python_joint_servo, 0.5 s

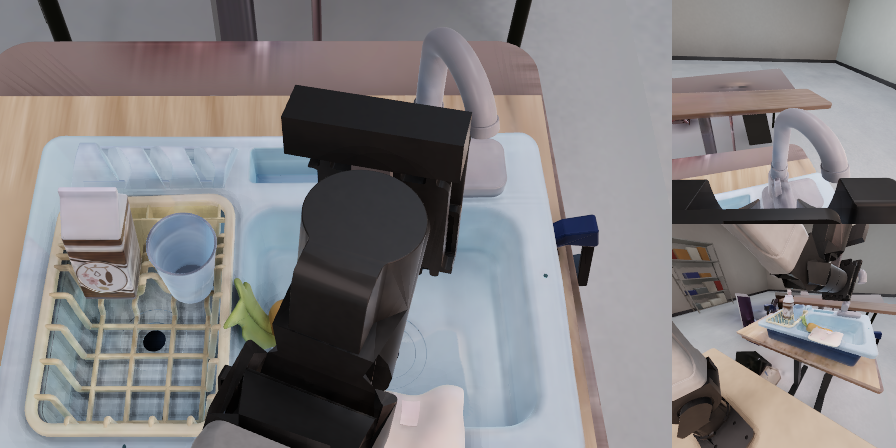R joints -22 90 52 27 -7 -5, 450 -167 162, 95 -25 -19, -25 -97 7, 35. Camera 98 -117 686, 51 0 -86, 0 -100 0
arm.servo_j([-0.391, 1.570, 0.904, 0.476, -0.127, -0.096])
arm.gripper.move(0.035)

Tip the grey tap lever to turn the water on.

arm.servo_j([-0.390, 1.584, 0.905, 0.512, -0.126, -0.091])
